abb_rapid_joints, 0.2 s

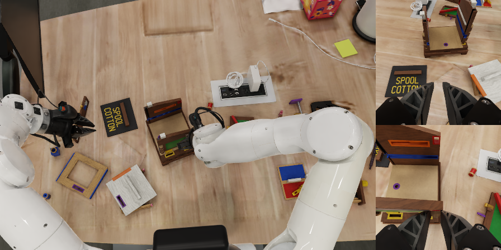R joints -151 67 133 -116 149 2 -41, 429 -41 136, 47 15 -87, 30 -95 0, 12. L joints 140 60 -77 -76 -106 -33 -60, 458 290 190, 13 -63 -76, -98 -20 0, 13. Camera 16 -1 1169, 40 -2 -91, -7 -100 -1
T_ROB_R: MoveAbsJ [-151.0,66.7,133.1,-116.1,148.7,2.1,-41.1], vmax, fine, tool0;
T_ROB_R: g_MoveTo 12.3;
T_ROB_L: MoveAbsJ [140.4,59.8,-77.4,-75.7,-105.6,-32.7,-60.2], vmax, fine, tool0;
T_ROB_L: g_MoveTo 13.2;

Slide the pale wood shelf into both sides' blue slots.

T_ROB_R: MoveAbsJ [-151.3,66.8,132.9,-116.4,148.5,1.5,-41.3], vmax, fine, tool0;
T_ROB_R: g_MoveTo 0.0;
T_ROB_L: g_MoveTo 14.1;
